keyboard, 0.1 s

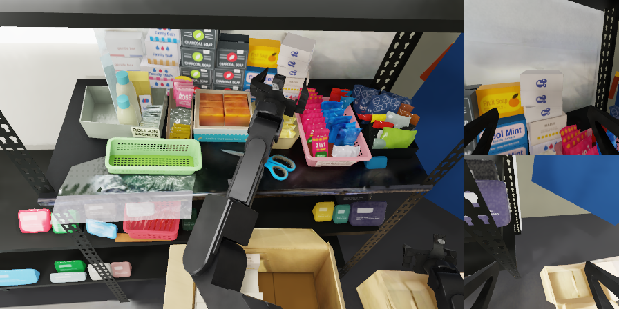R 674 974 419, 16 54 82, 99 -13 -10, 99. L 172 529 685, 34 -25 91, 94 0 -35, 99. Base. Camera 726, 5 78 62, 100 -6 0

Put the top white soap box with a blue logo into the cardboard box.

L> f1 w4
